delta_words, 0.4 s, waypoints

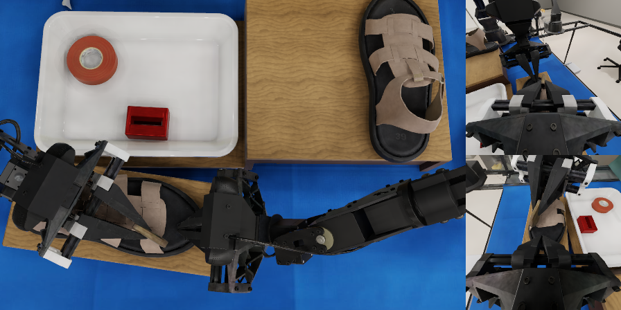R -49 684 45, -80 59 6, 7 0 100, 0. L -103 640 41, 83 39 -41, -44 0 -90, 3. Camera 777, 2 98 21, 100 -2 0

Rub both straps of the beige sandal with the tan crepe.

R right 3 down 4 near 1 tipright 1 L right 17 up 3 away 9 ccw 2 tipright 1 close 3
